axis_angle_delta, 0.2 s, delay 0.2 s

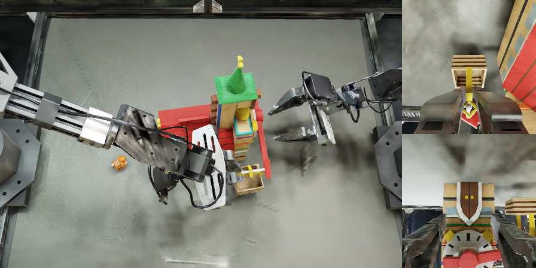R 75 -147 69, -12 86 -50, -99 -14 0, 54. L -45 -60 94, 10 -51 -86, 98 18 1, 8. Camera -267 12 839, 38 0 -92, 1 -100 0

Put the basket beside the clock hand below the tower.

right position: 0.0 0.0 0.0; gripper: 5.4
left position: 0.1 0.4 -1.7; rotation: 0.29 -0.16 0.94 1.8; gripper: 0.0
